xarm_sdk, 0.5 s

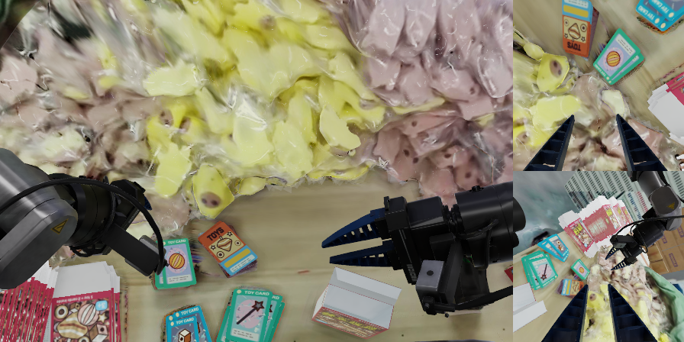R 297 -96 294, -4 90 -43, 52 38 76, 25. L 399 203 146, 22 -25 -94, -72 61 -33, 54. Camera 137 14 906, 41 -2 -91, -4 -100 0
right.set_servo_cartesian([297.4, -96.0, 293.7, 119.2, -29.0, 167.5])
right.set_gripper_position(210)
left.set_servo_cartesian([398.8, 203.2, 145.6, -160.8, -2.5, -131.4])
left.set_gripper_position(458)

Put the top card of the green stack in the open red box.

right.set_servo_cartesian([296.5, -96.5, 292.8, 119.6, -28.5, 167.4])
right.set_gripper_position(205)
left.set_servo_cartesian([394.6, 186.9, 125.0, -169.3, 5.3, -150.0])
left.set_gripper_position(387)
